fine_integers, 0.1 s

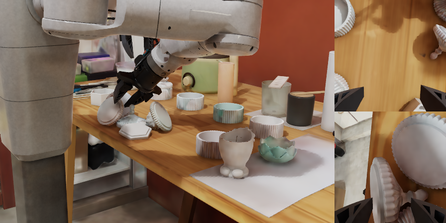R 261 92 62, -34 62 -70, 90 1 -43, 37. L 417 248 169, -6 -26 -96, -99 -10 9, 66. Camera -332 -934 377, 57 78 -27, 81 -59 1
26060,9155,6233,-17830,-15448,-2054,3732,41683,24762,16937,21595,-19362,1916,6583

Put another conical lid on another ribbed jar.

25861,9179,6126,-17799,-15497,-2010,3710,35686,22776,19539,19493,-20144,3369,6628
